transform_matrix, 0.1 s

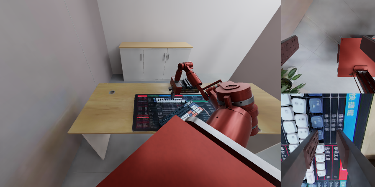R 417 -700 25, 0 -1 -100, 77 -64 1, 26. L 445 412 78, -2 0 -100, 0 -100 0, 94. Base. Head -40 40. Camera 93 -36 631, 59 -49 -64, -65 -76 0
right matrix: 0.643 0.766 0.004 0.417 0.766 -0.643 -0.006 -0.700 -0.002 0.007 -1.000 0.025; gripper: 0.026
left matrix: 1.000 -0.001 -0.017 0.445 -0.001 -1.000 -0.004 0.412 -0.017 0.004 -1.000 0.078; gripper: 0.094
base: 0.000 0.000 0.000
head: -0.696 0.697

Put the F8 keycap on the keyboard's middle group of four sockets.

right matrix: 0.639 0.769 0.004 0.416 0.770 -0.639 -0.006 -0.700 -0.002 0.007 -1.000 0.024; gripper: 0.027
left matrix: 1.000 -0.001 -0.015 0.445 -0.001 -1.000 -0.006 0.412 -0.015 0.006 -1.000 0.078
head: -0.695 0.696
